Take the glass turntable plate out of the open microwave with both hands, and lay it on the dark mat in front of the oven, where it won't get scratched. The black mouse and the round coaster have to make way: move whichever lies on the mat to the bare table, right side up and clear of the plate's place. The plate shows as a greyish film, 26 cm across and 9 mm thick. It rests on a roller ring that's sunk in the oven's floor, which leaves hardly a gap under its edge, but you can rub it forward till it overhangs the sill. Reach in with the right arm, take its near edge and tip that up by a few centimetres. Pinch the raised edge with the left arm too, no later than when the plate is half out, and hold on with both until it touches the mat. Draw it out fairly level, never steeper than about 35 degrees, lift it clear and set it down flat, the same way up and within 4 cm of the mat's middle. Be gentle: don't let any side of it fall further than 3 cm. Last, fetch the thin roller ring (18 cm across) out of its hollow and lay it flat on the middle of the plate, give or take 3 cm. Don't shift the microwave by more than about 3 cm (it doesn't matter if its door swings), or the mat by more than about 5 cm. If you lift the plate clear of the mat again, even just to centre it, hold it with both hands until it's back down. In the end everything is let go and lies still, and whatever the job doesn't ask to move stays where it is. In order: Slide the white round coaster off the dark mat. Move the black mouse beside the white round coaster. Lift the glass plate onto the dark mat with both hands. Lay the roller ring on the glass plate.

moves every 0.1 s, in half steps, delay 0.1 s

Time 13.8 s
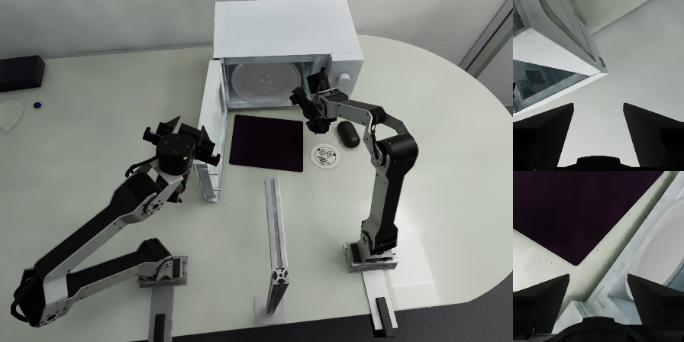C561 R532711421477580555444443560074 L461651365504531595412455518053

R413514535496532526500 L615572542494512546492
R432518548498522518500 L607580541494510546495
R463528563499512508500 L597590540494508546500
R482534571 L593594540496506546500
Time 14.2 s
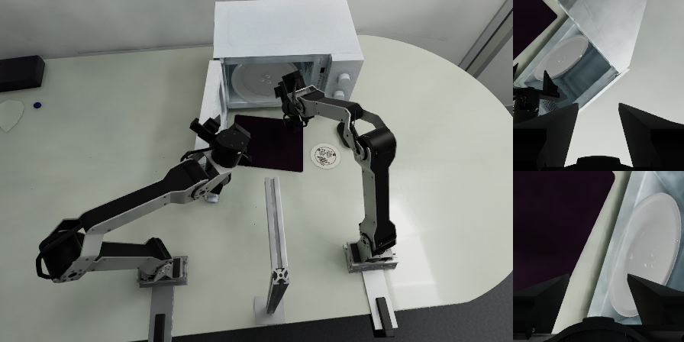C561 R517712429475577558469437571074 L480661373501533594430433524044

R495542554 L587600540496506546500
R503548534494502497500 L583604537496506546500
R505552508492500497500 L575604537496506546500
R507552493490500495500 L569604534496506544500
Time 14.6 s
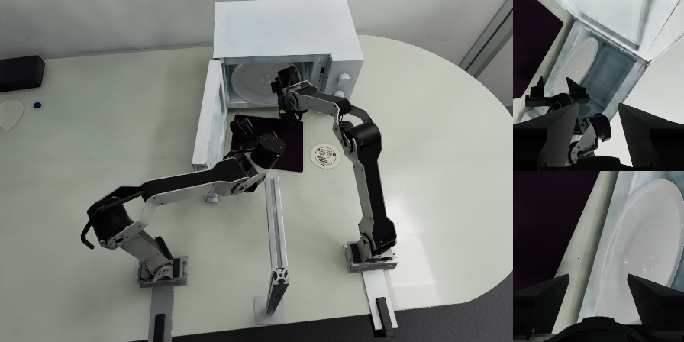C561 R515719438476578558470437572074 L494676380495533594452416527044

R508546475490500495500 L558596531497506540500
R510550459490500495500 L550588526497504536500
R511550443488500495500 L538572521498504528500
R514550429485502493500 L533562519496504524500
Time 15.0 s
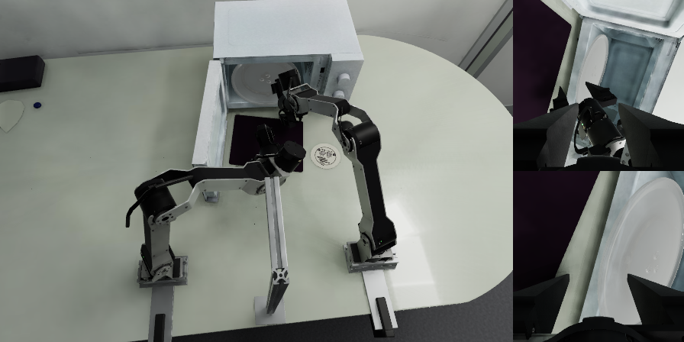C561 R515720438475576560471434570074 L504691386490532594475407529044

R512552431483500492500 L521544512496502518500
R509552437483500491500 L515528509499500512500
R510550449483500491500 L508514505
R510550457483500491500 L506506501
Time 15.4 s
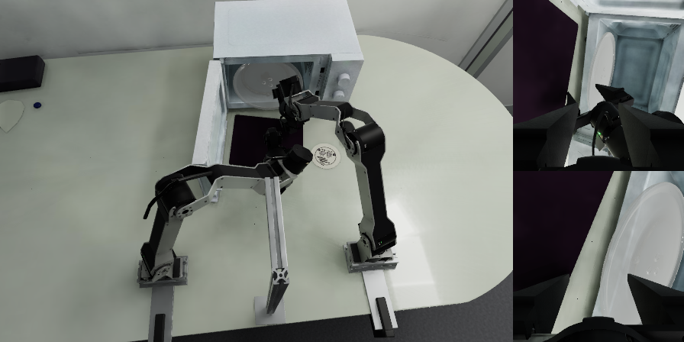C561 R516720433475575561471434570075 L508698388488533594486406531044

R509550463483500492500
R509550463483500492500
R511550465483500492500
R511550465483500492500
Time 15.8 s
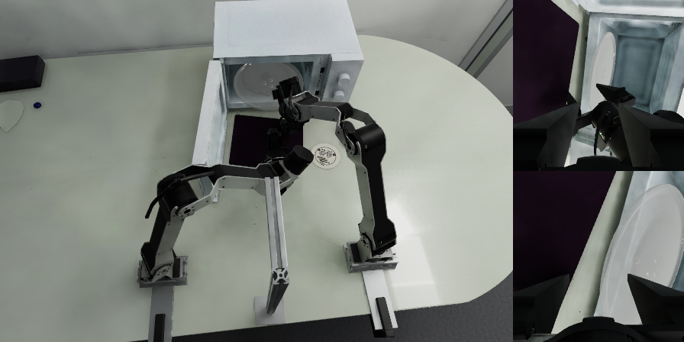C561 R516720432475575561471434570075 L508698388488533594486406531044

R509550465483500492500
R509550465483500492500
R511550465483500491500
R503526484490498495490
R498504504496498498490
R497500508512498505477
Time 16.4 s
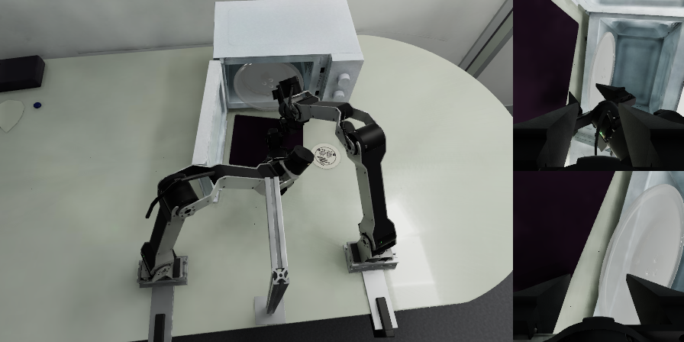C561 R515719432475575561472434570069 L508698388488532594486406531044

R495500510529496513482
R495498508539496517473
R497494506539496517482
R502486504537496517460
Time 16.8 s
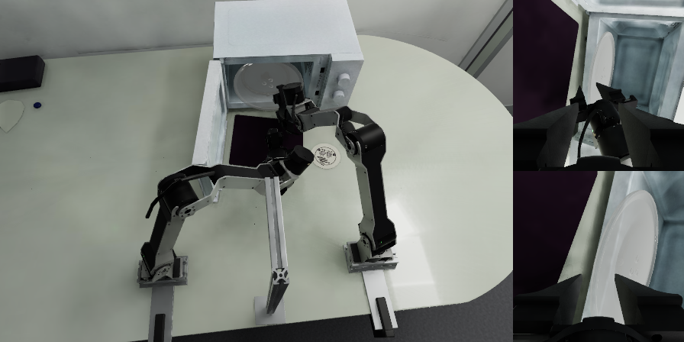C561 R513717435467558575477418553037 L508698388488532594486406531044

R504486498533494517468
R506476495531490515480
R505470488527488512483
R505464488523488512485
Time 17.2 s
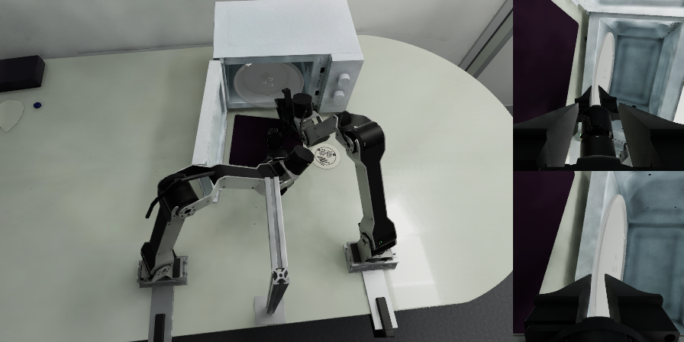C561 R514713436457535584485406531015 L508698388488532594486406531044

R505460488521486512488
R507462487513484511490 L497498512
R509462485507482509491 L496498524
R511462483499480506492 L492496549
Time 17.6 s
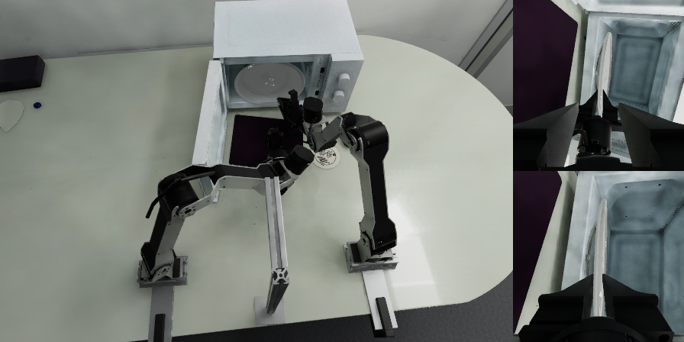C561 R516708433447523582490403521009 L509698389488532594487406530044

R513458483494478505492 L488498569
R515458483492478503492 L481498583
R515458483490478503492 L478498588
R515462485490480505492 L479500585
